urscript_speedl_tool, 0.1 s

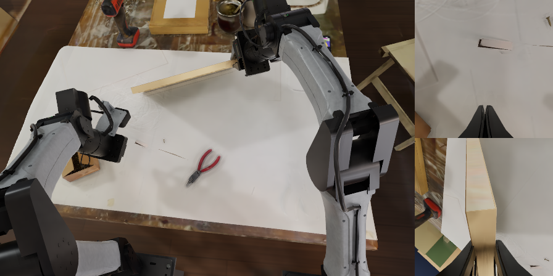R 39 542 509, -43 79 43, 22 56 -80, 17. L -280 647 313, 10 95 29, 96 -1 -29, 3. Camera 721, -6 88 46, 100 7 0

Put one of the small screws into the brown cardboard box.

speedl(in_tool([0.000, 0.000, 0.000, 0.00, 0.00, 0.00]), a=5) # right
rq_move(220) # right
speedl(in_tool([-0.046, -0.076, -0.030, -0.01, -0.18, -0.17]), a=5) # left
rq_move(255) # left
